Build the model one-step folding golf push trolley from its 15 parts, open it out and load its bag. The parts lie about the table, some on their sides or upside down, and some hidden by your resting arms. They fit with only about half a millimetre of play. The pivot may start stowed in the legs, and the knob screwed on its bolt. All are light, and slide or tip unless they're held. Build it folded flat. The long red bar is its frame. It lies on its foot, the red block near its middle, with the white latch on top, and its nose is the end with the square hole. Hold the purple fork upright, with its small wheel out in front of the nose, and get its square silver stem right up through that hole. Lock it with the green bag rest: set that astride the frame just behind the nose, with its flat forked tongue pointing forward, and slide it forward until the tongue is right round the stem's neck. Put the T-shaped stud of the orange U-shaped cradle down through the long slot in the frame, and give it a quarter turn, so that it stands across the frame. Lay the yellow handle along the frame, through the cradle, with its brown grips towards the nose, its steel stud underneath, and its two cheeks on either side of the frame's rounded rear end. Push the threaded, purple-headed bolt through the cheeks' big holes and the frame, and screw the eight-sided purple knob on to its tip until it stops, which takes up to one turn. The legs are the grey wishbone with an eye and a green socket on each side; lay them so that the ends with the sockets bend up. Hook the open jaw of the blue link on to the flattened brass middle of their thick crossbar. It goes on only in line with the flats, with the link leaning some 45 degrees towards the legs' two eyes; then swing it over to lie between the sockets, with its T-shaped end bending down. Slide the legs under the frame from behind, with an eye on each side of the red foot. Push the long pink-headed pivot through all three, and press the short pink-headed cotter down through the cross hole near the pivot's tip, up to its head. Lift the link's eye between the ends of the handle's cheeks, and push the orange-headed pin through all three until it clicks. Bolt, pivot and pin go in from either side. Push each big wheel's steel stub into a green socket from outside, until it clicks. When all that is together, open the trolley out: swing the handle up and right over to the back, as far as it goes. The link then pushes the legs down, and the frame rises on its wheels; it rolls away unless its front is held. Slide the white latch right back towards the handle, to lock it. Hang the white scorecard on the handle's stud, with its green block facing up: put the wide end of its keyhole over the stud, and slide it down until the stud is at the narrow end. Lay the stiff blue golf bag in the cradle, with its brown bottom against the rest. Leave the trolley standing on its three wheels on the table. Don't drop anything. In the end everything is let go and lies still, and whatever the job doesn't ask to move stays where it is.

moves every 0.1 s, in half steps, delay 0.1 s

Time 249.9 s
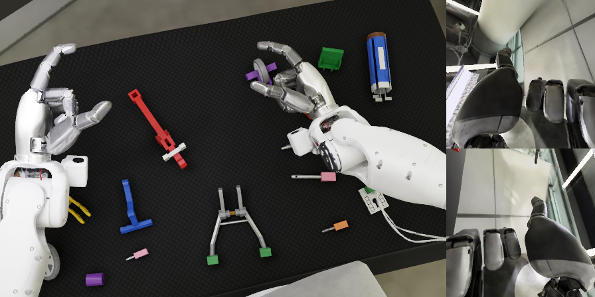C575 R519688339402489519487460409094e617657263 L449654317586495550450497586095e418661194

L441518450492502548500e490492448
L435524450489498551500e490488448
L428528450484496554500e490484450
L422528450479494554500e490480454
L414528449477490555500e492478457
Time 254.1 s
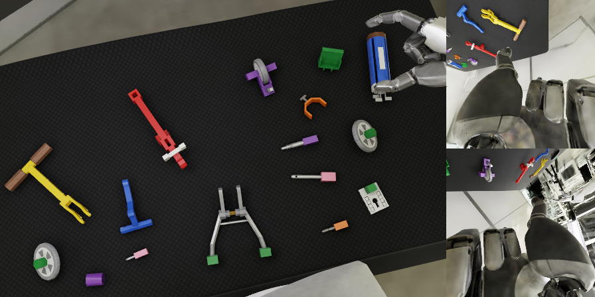C575 R577668337432573507507516401094e642654236 L380657275493596526443475578095e412644166

R628486515509522444500e520476477
R623480511507522448500e517476481
R618472507506522451500e516476484
R604468504506522458500e513478487
R588466503505520466500e510482489
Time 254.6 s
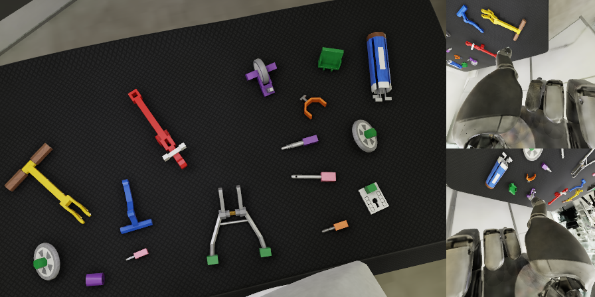C575 R610661340477595523495522403094e647648231 L380657275493596526443475578095e412644166

R570470499503516473500e507486492
R551476499503512480500e506490496
R530486500502508488500e503494497
R511494499e501498498
hold
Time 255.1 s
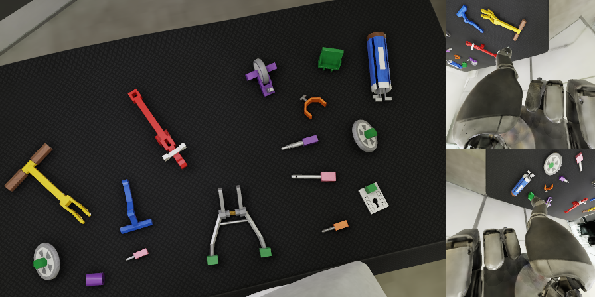C575 R621656339494596526490525404094e648645230 L380657275493596526443475578095e412644166

hold
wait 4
L500502500e501504498
L503506503501502498500e502506501
L510512508e501508503
L513518511503504499500e503510503
